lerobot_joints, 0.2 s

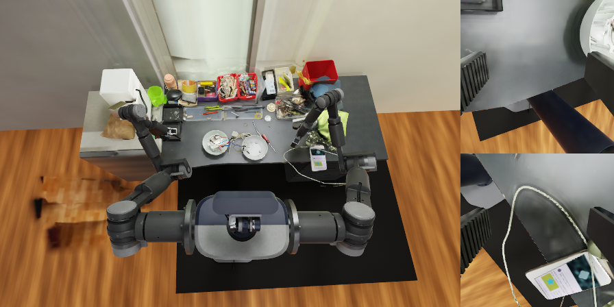R joints -46 65 71 -91 50 129 -31, 455 -321 143, -15 10 -98, 85 -49 -18, 73. L joints -124 -104 78 -108 -10 140 -6, 462 334 150, 2 -42 -91, 2 -91 42, 73. Camera -16 36 1355, 31 0 -95, 0 -100 1
{"right_j1.pos": -46.5, "right_j2.pos": 64.9, "right_j3.pos": 70.6, "right_j4.pos": -91.2, "right_j5.pos": 49.8, "right_j6.pos": 129.3, "right_j7.pos": -30.9, "right_grip.pos": 98, "left_j1.pos": -124.3, "left_j2.pos": -104.2, "left_j3.pos": 77.9, "left_j4.pos": -107.8, "left_j5.pos": -10.4, "left_j6.pos": 139.6, "left_j7.pos": -6.4, "left_grip.pos": 98}

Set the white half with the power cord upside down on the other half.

{"right_j1.pos": -44.5, "right_j2.pos": 66.2, "right_j3.pos": 67.5, "right_j4.pos": -87.4, "right_j5.pos": 53.3, "right_j6.pos": 127.2, "right_j7.pos": -44.9, "right_grip.pos": 82, "left_j1.pos": -121.7, "left_j2.pos": -103.1, "left_j3.pos": 74.0, "left_j4.pos": -107.4, "left_j5.pos": -19.2, "left_j6.pos": 136.3, "left_j7.pos": 3.5, "left_grip.pos": 98}
